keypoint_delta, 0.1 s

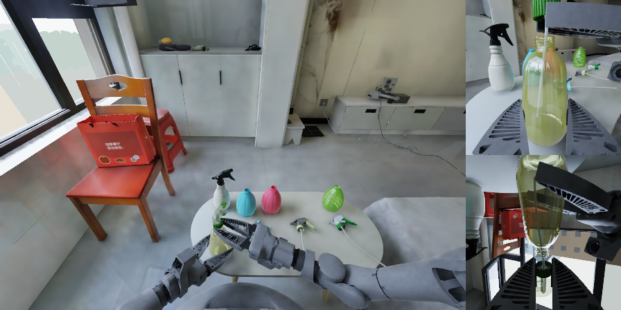R -46 558 369, -92 -6 40, -40 1 -92, 29. L -48 688 381, 62 26 74, 76 0 -65, 84. Base. Camera 735, 0 59 81, 100 1 0

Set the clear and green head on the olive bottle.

R498505500489500472512500526 L500500500469499526530500475 B500500500
